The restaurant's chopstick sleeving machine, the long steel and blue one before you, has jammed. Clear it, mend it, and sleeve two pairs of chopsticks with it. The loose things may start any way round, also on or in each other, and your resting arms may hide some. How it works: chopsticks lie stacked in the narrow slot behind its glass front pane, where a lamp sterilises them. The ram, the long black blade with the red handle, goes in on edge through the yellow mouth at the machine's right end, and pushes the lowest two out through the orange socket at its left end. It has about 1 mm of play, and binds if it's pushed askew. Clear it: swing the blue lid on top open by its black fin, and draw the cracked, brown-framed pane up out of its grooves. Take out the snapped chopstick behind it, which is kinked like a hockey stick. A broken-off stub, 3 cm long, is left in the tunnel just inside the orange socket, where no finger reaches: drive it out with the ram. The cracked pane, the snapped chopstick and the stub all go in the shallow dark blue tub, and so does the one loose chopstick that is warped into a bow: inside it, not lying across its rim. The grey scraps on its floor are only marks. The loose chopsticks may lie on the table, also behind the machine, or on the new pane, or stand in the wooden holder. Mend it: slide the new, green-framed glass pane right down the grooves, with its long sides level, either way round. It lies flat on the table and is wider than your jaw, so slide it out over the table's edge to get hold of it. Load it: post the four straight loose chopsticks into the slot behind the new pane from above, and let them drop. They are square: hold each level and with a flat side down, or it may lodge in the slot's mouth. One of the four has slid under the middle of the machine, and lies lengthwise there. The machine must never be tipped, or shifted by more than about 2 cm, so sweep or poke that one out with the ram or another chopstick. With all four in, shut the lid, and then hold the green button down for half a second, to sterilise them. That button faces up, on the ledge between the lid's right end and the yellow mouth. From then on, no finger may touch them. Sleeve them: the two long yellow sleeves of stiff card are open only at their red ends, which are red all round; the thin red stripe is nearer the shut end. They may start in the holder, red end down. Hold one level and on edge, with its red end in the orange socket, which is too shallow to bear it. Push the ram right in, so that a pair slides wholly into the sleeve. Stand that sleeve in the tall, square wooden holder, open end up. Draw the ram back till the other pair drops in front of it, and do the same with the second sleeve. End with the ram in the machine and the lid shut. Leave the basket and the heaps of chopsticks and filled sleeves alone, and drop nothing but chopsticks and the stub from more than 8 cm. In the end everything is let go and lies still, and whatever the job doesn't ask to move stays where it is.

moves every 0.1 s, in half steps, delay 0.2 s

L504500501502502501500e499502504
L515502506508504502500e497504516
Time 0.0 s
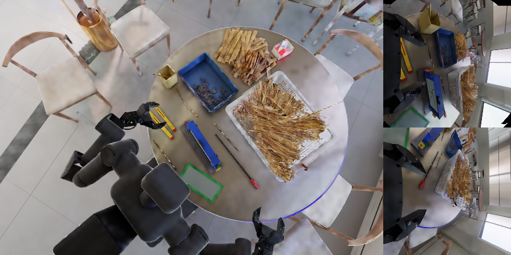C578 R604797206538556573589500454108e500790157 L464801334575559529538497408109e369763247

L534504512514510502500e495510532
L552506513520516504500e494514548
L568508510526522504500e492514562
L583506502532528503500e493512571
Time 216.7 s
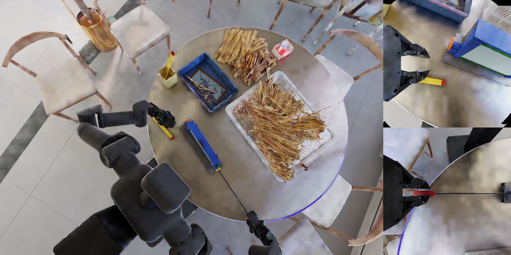C578 R588847183491599513583500555020e539737124 L463854330523597492437509423042e374760308

L458484481509516526500e502490513
L469482486509512519500e503492511
L479482494507508512500e501492511
L485484495505504510500e502494509
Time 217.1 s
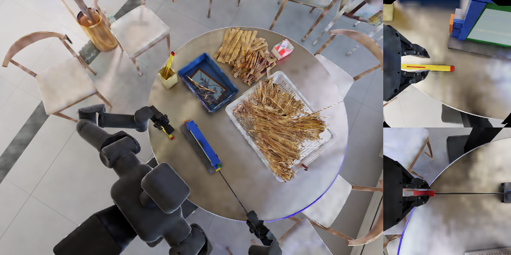C578 R588847183491599513583500555020e539737124 L453851327504600497427501431042e374758310

L490490497505502506500e501496504
L501496498e501498502
hold
hold
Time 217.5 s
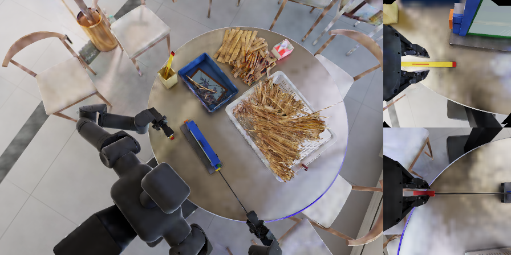C578 R588847183491599513583500555020e539737124 L451849326500600500426500432042e374757311

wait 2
L499512502
L499524502
L498538499
L501544498
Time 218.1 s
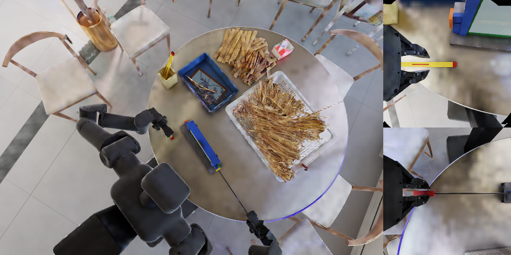C578 R588847183491599513583500555020e539737124 L451851326500600500426500433042e375758311

L501540498
L501532498
L502526501
L501524498
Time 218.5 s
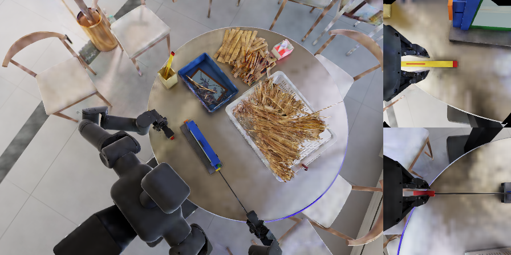C578 R588847183491599513583500555020e539737124 L451859326500600500426500433042e376761309

L501514498498500499460
L501506498498500499460
L502500501500500500470
L502500501500500500480
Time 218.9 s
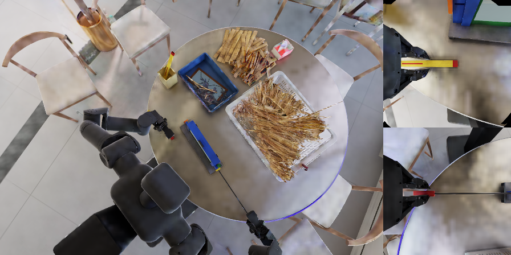C578 R588847183491599513583500555020e539737124 L451862326500600500426500433021e377763308

L502500499500500500480
L501502498500500500480
L501490498
L500478500
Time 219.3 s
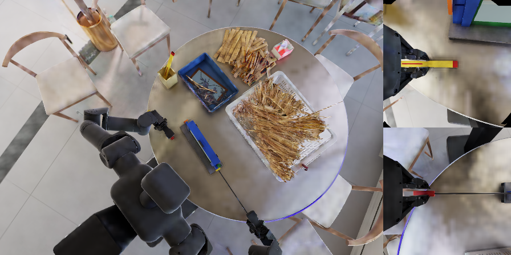C578 R588847183491599513583500555020e539737124 L451862326500600500426500433021e376762309

L499456502
L498440499
L500448500
L499466498
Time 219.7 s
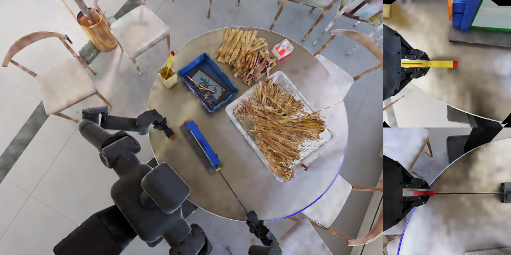C578 R588847183491599513583500555020e539737124 L451854326500600500426500432022e375760310

L496484499
L496496499
hold
hold
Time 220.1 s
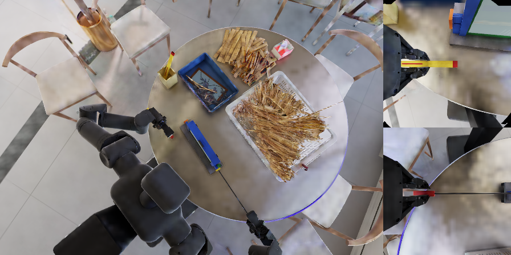C578 R588847183491599513583500555020e539737124 L451849326500600500426500433022e374757311

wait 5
L502502501501498498490e501502498
L507506506504496495490e497502495
L513512512507496490490e493502489
L516518515511494483490e489502482
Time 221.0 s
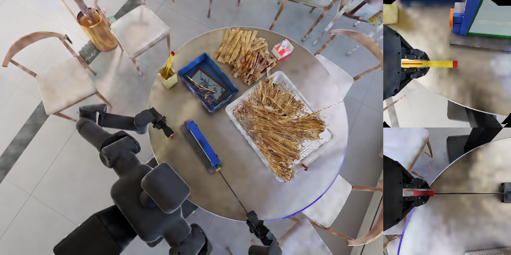C578 R588847183491599513583500555020e539737124 L452850327502600502427502432022e374757311

L513520520515490479490e484500476
L510518524516488480490e483500474
L505516531521486479490e483500474
L502512534523486478490e481498471
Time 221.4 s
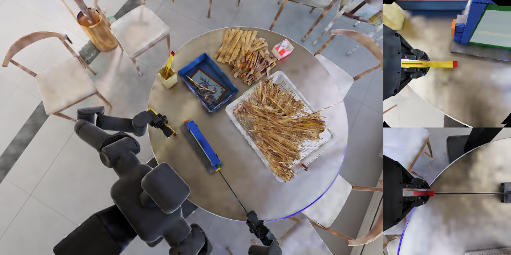C578 R588847183491599513583500555020e539737124 L456853332516598513432521429022e371757307

L494506534523486480490e480496469
L487502536522486482490e479494471
L481498534522486483490e481494473
L479494529521486485490e485494475
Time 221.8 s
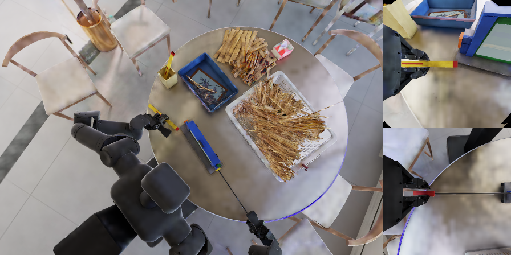C578 R588847183491599513583500555020e539737124 L457853340530590533445544430022e368756302

L478494525518490489490e487494480
L480496517512492493490e490496485
L486498511507494496490e495498490
L493500502e497500495
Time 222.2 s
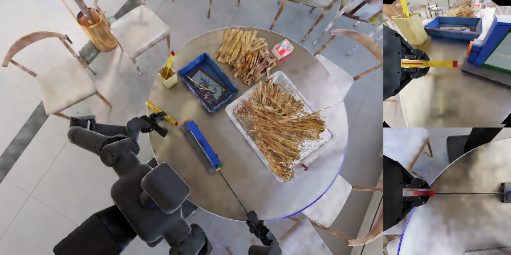C578 R588847183491599513583500555020e539737124 L454851346535581547454558433022e365755298

L496502501
hold
hold
hold
